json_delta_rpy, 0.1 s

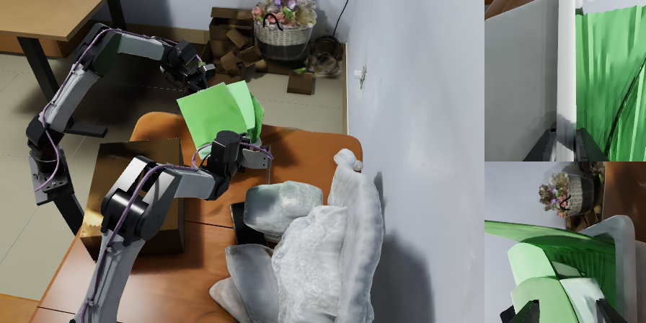R 526 56 129, 70 66 -27, -16 -23 -96, 29. L 537 344 94, 42 -87 -25, 6 -25 97, 10. Camera 166 -622 877, 31 60 -74, 89 -46 0

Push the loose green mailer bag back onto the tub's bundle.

{"right": {"position": {"x": 2.0, "y": 0.5, "z": 3.8}, "rotation": {"roll": 0.1, "pitch": 0.4, "yaw": -0.1}}, "left": {"position": {"x": 0.6, "y": 0.0, "z": 0.7}, "rotation": {"roll": 0.0, "pitch": 0.6, "yaw": 0.0}, "grip": 0.00}}
